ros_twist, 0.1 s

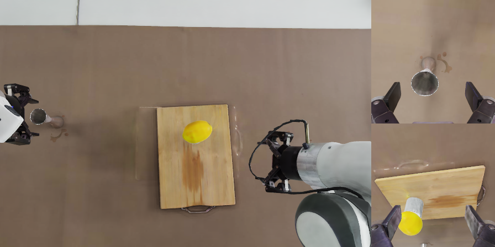R 461 -195 171, 4 37 -93, -100 10 -1, 88. L 576 416 155, 1 -3 -100, -100 -9 -1, 88. Camera 462 12 856, 14 -2 -99, 0 -100 2

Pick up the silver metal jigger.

right_twist: {linear: {x: 0.000, y: 0.000, z: 0.000}, angular: {x: 0.00, y: 0.00, z: 0.00}}
right_gripper: {position: 0.088}
left_twist: {linear: {x: 0.002, y: 0.020, z: -0.012}, angular: {x: 0.03, y: -0.02, z: 0.02}}
left_gripper: {position: 0.088}
